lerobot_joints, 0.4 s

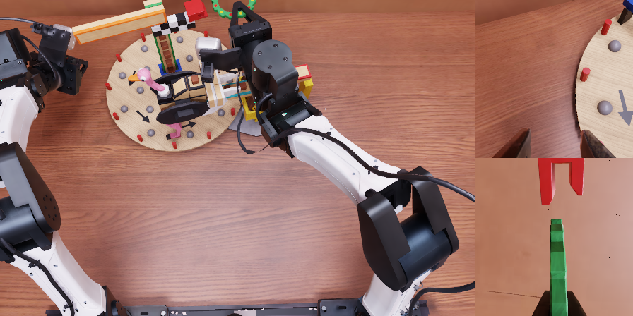R joints 30 110 76 33 14 -95, 531 -1 298, 97 26 -2, 0 9 100, 6. L joints 18 122 89 -16 26 28, 541 353 119, 70 -23 -68, -32 -95 -1, 30. Camera 48 24 895, 32 -2 -95, -3 -100 1
{"right_j1.pos": 29.9, "right_j2.pos": 110.0, "right_j3.pos": 75.9, "right_j4.pos": 33.0, "right_j5.pos": 14.4, "right_j6.pos": -94.8, "right_grip.pos": 7, "left_j1.pos": 18.4, "left_j2.pos": 121.8, "left_j3.pos": 89.3, "left_j4.pos": -16.4, "left_j5.pos": 25.9, "left_j6.pos": 27.8, "left_grip.pos": 33}

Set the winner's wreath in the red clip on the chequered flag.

{"right_j1.pos": 30.8, "right_j2.pos": 110.8, "right_j3.pos": 77.2, "right_j4.pos": 33.0, "right_j5.pos": 16.3, "right_j6.pos": -94.1, "right_grip.pos": 0, "left_j1.pos": 14.4, "left_j2.pos": 133.6, "left_j3.pos": 102.6, "left_j4.pos": -21.1, "left_j5.pos": 28.1, "left_j6.pos": 29.5, "left_grip.pos": 33}
